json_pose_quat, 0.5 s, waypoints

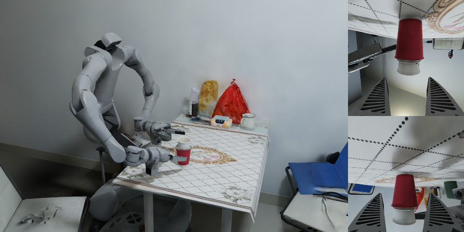R 448 -155 78, 31 88 -35, -94 33 0, 116. L 422 -74 159, 89 -45 9, 45 89 -4, 102. Camera 958 -1612 868, -32 88 -34, 94 34 0
{"right": {"position": [0.448, -0.155, 0.078], "rotation": [0.464, -0.475, 0.671, 0.331], "gripper": 0.116}, "left": {"position": [0.422, -0.074, 0.159], "rotation": [0.716, 0.141, 0.658, -0.185], "gripper": 0.102}}

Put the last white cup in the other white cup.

{"right": {"position": [0.454, -0.161, 0.092], "rotation": [0.474, -0.476, 0.664, 0.328], "gripper": 0.118}, "left": {"position": [0.417, -0.074, 0.161], "rotation": [0.715, 0.143, 0.656, -0.193]}}
